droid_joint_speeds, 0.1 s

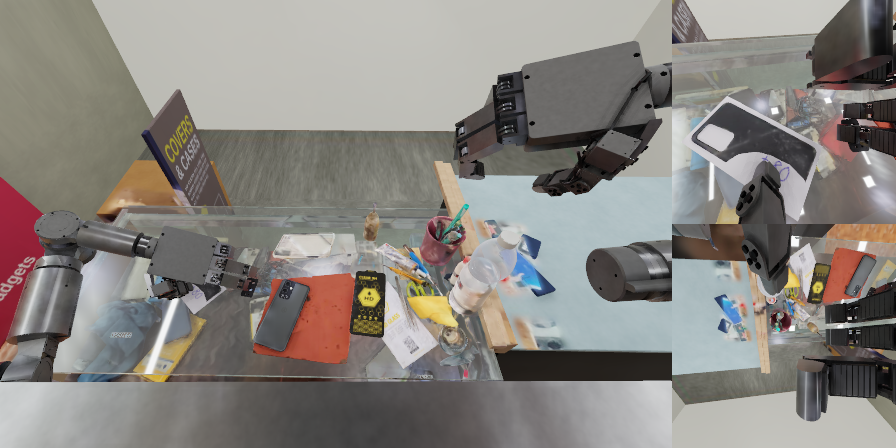R joints -39 82 -98 125 77 -97 151, 385 -253 361, 20 -16 -97, -63 -78 0, 61, tips -59 -57 143, -75 -126 141, -52 -147 140, -6 -90 64. L joints -105 -67 -100 79 -90 -108 -66, 396 287 33, 22 24 -95, 34 -93 -16, 97, tips -61 61 142, -79 166 130, -61 199 127, -11 105 32. Torso joints 274. Base. Head 0 50. Camera 58 -1 632, 64 0 -77, 0 -100 0

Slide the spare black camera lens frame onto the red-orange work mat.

[0.00, 0.00, 0.00, 0.00, 0.00, 0.00, 0.00, 0.49, 0.000, 0.000, 0.000, 0.000, 0.000, 0.000, 0.000, 0.000, 0.000, 0.000, 0.000, 0.000, -0.01, 0.03, 0.02, 0.00, -0.03, -0.09, -0.01, 0.24, 0.000, 0.000, 0.000, 0.000, 0.000, 0.000, 0.000, 0.000, 0.000, 0.000, 0.000, 0.000, 0.000, 0.000, 0.000, 0.00, 0.00, 0.00]
